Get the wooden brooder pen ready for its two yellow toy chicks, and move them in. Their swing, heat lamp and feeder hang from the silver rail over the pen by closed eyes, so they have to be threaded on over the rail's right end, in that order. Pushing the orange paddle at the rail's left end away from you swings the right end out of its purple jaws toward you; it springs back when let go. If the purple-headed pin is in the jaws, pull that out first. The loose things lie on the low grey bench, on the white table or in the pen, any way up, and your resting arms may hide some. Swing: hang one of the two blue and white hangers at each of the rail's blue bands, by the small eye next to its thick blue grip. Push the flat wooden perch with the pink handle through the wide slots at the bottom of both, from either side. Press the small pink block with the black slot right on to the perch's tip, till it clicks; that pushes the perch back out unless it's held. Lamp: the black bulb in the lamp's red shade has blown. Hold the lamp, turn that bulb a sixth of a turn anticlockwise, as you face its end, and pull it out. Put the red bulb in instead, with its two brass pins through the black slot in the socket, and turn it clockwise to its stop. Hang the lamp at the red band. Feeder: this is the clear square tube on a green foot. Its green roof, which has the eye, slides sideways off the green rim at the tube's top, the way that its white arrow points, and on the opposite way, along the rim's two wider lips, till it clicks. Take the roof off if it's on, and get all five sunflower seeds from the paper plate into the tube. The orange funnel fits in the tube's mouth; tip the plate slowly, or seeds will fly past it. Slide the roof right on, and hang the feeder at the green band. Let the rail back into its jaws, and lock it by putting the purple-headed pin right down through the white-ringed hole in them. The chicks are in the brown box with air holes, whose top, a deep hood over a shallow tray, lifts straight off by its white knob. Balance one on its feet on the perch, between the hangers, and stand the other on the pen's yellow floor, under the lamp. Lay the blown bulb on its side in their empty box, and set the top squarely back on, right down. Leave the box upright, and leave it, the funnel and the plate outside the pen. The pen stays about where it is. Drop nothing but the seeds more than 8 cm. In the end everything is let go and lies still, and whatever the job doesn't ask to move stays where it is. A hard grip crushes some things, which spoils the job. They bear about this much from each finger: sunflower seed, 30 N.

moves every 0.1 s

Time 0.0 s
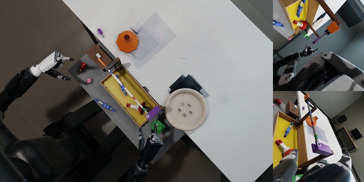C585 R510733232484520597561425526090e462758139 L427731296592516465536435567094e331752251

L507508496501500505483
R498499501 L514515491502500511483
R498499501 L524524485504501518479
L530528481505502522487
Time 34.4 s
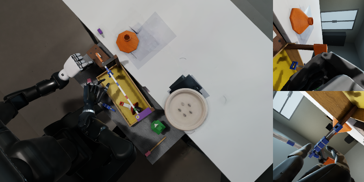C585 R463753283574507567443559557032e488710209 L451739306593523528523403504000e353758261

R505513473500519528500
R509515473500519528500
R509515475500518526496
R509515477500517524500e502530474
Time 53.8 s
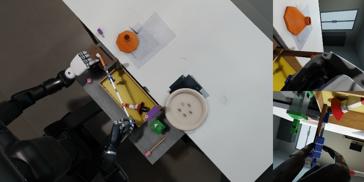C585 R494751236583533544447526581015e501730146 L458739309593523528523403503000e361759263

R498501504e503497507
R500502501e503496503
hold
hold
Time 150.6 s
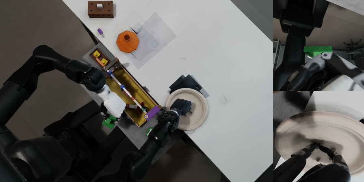C585 R556775251528593477524516596004e498713196 L470734238465561429589499455016e406715304

R499502498e502502496
R499502498e502503495
R499503498
R499502499
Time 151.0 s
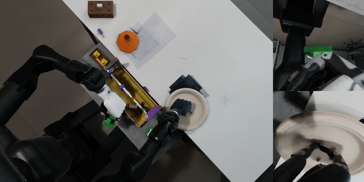C585 R556775251528593478524516596004e498713196 L470734238465561429589499455016e406715304

R499502499
R499502499
R499502499
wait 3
R500499498500500500510
R500497497500500500510
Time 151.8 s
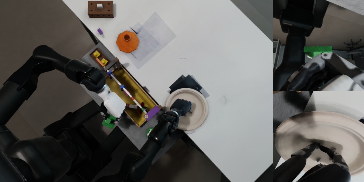C585 R556775251528594478525515596006e498713195 L470734238465561429589499455016e406715304

R501495497500500501514
R502493497500501500513
R503481498500500499508
R503470499
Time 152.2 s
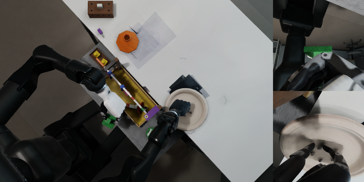C585 R554773250525594476524518595017e500714190 L470734238465561429589499455016e406715304

R500467487504500499500
R496470474507500498500
R493484458508499498500e521511428
R493496448507500499500e516510426
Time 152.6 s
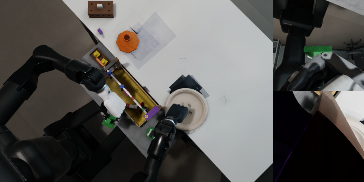C585 R548764244525596487521508597017e506718174 L470734238465561429589499455016e406715304

R500497455504501498500
R502497467502501498500
R502497483
R502495494
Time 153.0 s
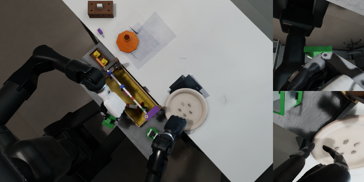C585 R547765233526596489522505597017e507720160 L470734238465561429589499455016e406715304

R503493500
R503493502
R503493502
R503493502
R503494501
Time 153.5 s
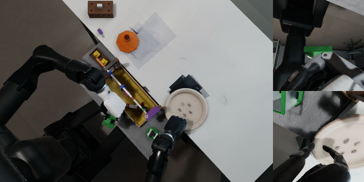C585 R547765233526596489522505597017e507720159 L470734238465561429589499455016e406715304

R502496501
R501497501
R501498501
hold
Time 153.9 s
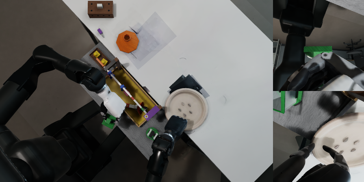C585 R547764233527596490522505597017e507720160 L470734238465561429589499455016e406715304

hold
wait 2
R504503510498500500500
R508505520497500500500
R512507536495499499500
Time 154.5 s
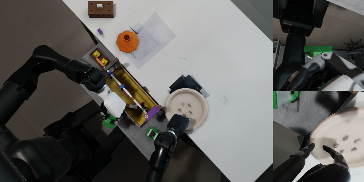C585 R551766235526595485524509597017e507718166 L470734238465561429589499455016e406715304

R514507547494498499500
R510506547495498500505
R506503545497498500505
R500508531
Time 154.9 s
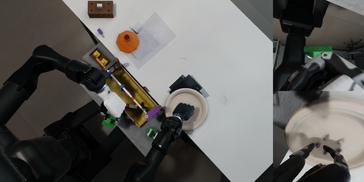C585 R558770248526594478525515596018e503712187 L470734238465561429589499455016e406715304

R495513520
R493514512499498500496
R494513504
R495508505500498500492
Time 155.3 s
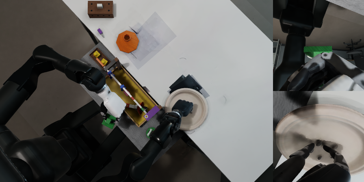C585 R558774251527594478524516596017e499711196 L470734238465561429589499455016e406715304

R495506505500498500493
R497507502500499500492
R497507501499499500495
R497505501
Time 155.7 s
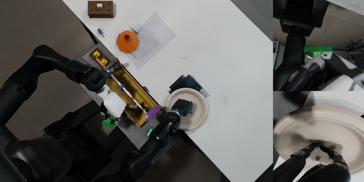C585 R558775251528594478524515596008e498710198 L470734238465561429589499455016e406715304

R496505501
R496505501
R496505501
R496505501
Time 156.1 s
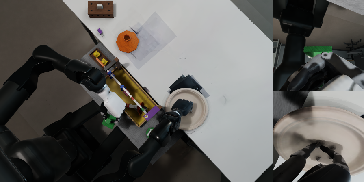C585 R558775251528593478524515596008e497710199 L470734238465561429589499455016e406715304

R496505501
R496504501
R496504501
R496505500
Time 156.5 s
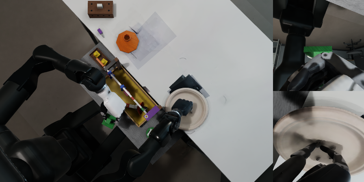C585 R558775252528593478524515596008e497710199 L470734238465561429589499455016e406715304

R496505500
R497504499
R497504499
R497504499
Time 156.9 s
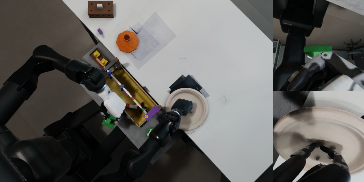C585 R558775252529593478523516596008e497710199 L470734238465561429589499455016e406715304

R497504500
R497504500
R496504500
R496504500
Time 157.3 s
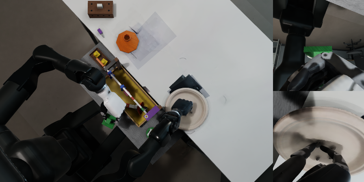C585 R558775252529593478523516596008e497710198 L470734238465561429589499455016e406715304

R497504499
R498494498
R498485497500501502500
R496477490502500501500
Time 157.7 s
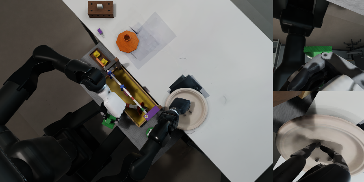C585 R554773253527594478521517596008e500712193 L470734238465561429589499455016e406715304

R495471481503499499500
R483480465504496499500
R475490452504496499500
R469498445504495500500e514511421
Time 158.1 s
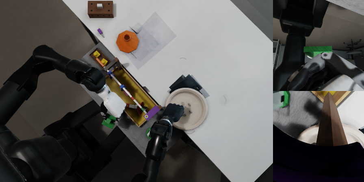C585 R543764245529595487513509599008e506717171 L470734238465561429589499455016e406715304

R467500444504494501500e509504425
R471496446503495499500
R472495448503496499500
R472497455503495500500
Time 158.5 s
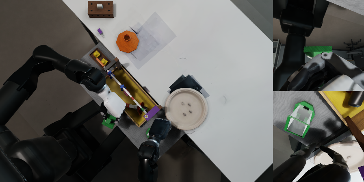C585 R528762229530595497503502600008e507720148 L470734238465561429589499455016e406715304

R474498460502496500500
R485504471501498499500
R494510482
R500507490
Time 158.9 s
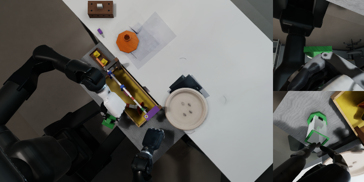C585 R522764220530595500499501600008e505721137 L470734238465561429589499455016e406715304

R500502496
R502498499e498503498
R503497499
R502498499
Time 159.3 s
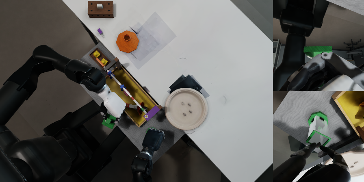C585 R522764220530595500500500600008e504722136 L470734238465561429589499455016e406715304

hold
R501498500
hold
hold
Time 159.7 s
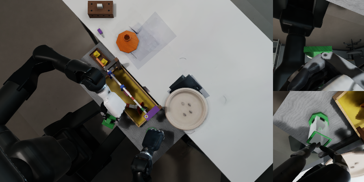C585 R522765219530595499500501600008e504722136 L470734238465561429589499455016e406715304

hold
R501500500500499500509
R500500500500499500509
hold
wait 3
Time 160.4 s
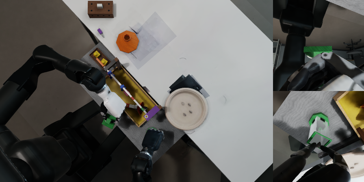C585 R522765219530595499499501600008e504722136 L470734238465561429589499455016e406715304

R501499500500500500513
R501499500500500500513
R500500500500500500508
hold
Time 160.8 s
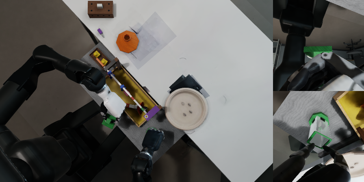C585 R522765219530595499499501600018e504722136 L470734238465561429589499455016e406715304

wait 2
R500498500
R500496500
R509494505499507501496
R518493510497513502500
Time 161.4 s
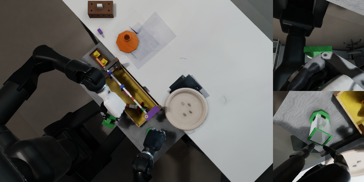C585 R525764219530595496505503600018e505721139 L470734238465561429589499455016e406715304

R529497520496521502493
R535501527495525502494e499511558
R538504538494526504495e497507572
R534509546495525508500
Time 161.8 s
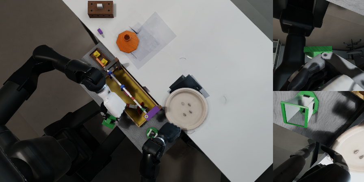C585 R541766225520595477541513590010e505722158 L470734238465561429589499455016e406715304

R528506550497519509500
R524501551498514509500
R513507541499507506500
R504512531500503504500
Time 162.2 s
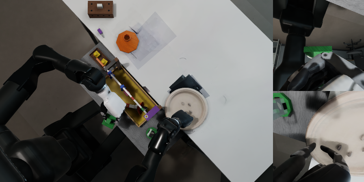C585 R552770238506595471555521581009e503717183 L470734238465561429589499455016e406715304

R496516516
R493517504
R490510496499500500500
R488506487
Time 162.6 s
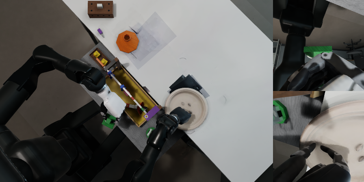C585 R549774241505596472555521581009e501718186 L470734238465561429589499455016e406715304

R487503485
R490504481
R489505480
R488505481e497518480
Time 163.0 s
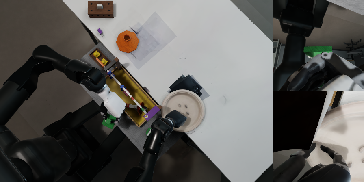C585 R545773236505596472555521581009e502722179 L470734238465561429589499455016e406715304

R491498485e497513485
R491494489
R493483492500500501509
R496475492501501500509
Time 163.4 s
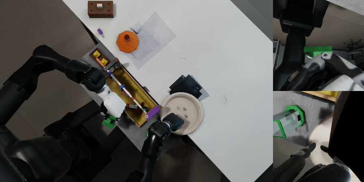C585 R541769233504596471555522581010e502724175 L470734238465561429589499455016e406715304

R497477492500501499512
R496483492500501499511
R498490495500500500507
R500497497
